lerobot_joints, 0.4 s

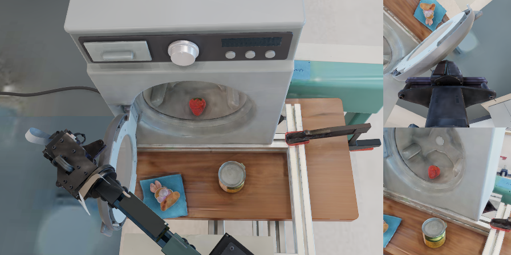R joints 53 -6 6 -1 78 0, 187 244 322, 12 14 -98, -79 62 -1, 0. Camera 0 -1 923, 41 10 -91, 5 -99 -9
{"j1.pos": 53.4, "j2.pos": -5.8, "j3.pos": 5.9, "j4.pos": -0.7, "j5.pos": 77.7, "j6.pos": 0.1, "grip.pos": 0}

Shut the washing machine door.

{"j1.pos": 43.8, "j2.pos": -19.1, "j3.pos": 19.5, "j4.pos": -0.7, "j5.pos": 73.9, "j6.pos": 0.3, "grip.pos": 0}
